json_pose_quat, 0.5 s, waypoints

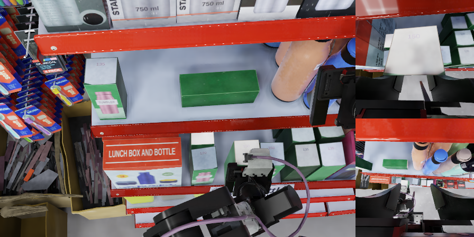R 274 -273 296, 83 1 -56, 0 -100 -1, 87. L 252 -165 -90, 89 -6 -45, -9 -100 -3, 60. Camera 18 32 884, 38 -4 -93, -11 -99 0
{"right": {"position": [0.274, -0.273, 0.296], "rotation": [0.005, -0.885, 0.002, -0.466], "gripper": 0.087}, "left": {"position": [0.252, -0.165, -0.090], "rotation": [0.009, 0.850, -0.047, 0.524], "gripper": 0.060}}

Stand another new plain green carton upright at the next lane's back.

{"left": {"position": [0.260, -0.169, -0.104], "rotation": [0.012, 0.847, -0.034, 0.531], "gripper": 0.022}}
